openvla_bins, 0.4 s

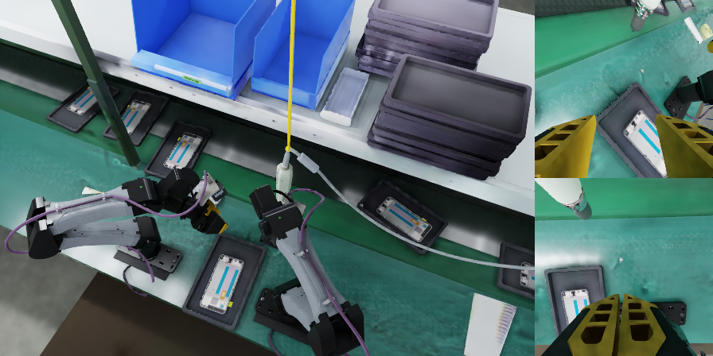R 45 163 1077, 13 27 95, 92 33 -22, 0. L -133 116 1155, 74 36 57, 40 44 -80, 62. Camera 1152, 0 -56 -83

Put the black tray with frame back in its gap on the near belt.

128 128 128 128 127 127 4 113 155 125 127 78 121 149
